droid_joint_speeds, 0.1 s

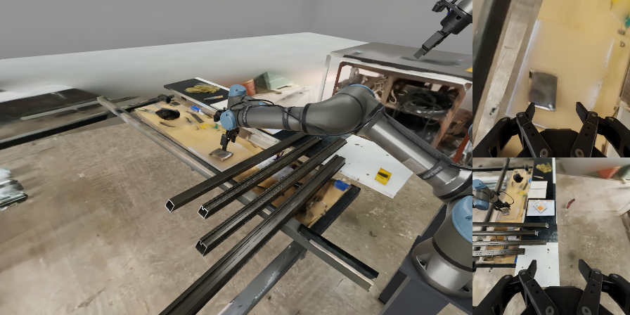R joints -73 -54 -110 -79 84 15, 368 -308 500, 48 2 -88, 1 -100 -1, 88. L joints -84 -156 -40 -65 93 -12, 917 235 54, 18 6 -98, 32 -95 0, 88. Camera 125 914 711, 60 -56 -57, -68 -73 0

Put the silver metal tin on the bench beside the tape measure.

[0.00, 0.00, 0.00, 0.00, 0.00, 0.00, 0.00, 0.10, -0.13, 0.15, 0.02, -0.03, 0.26, 0.01]
